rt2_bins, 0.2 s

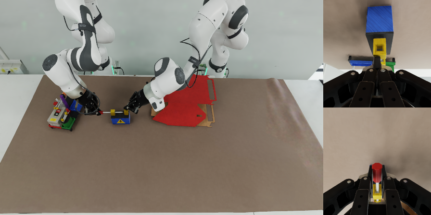R 487 -329 85, -1 31 -95, -100 0 1, 17. L 481 -185 113, -4 -71 -70, 100 -5 -1, 0. Camera 1059 -56 891, -60 5 -80, 3 100 4

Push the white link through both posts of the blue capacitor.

0 128 128 128 128 128 128 254 128 128 127 128 128 128 255
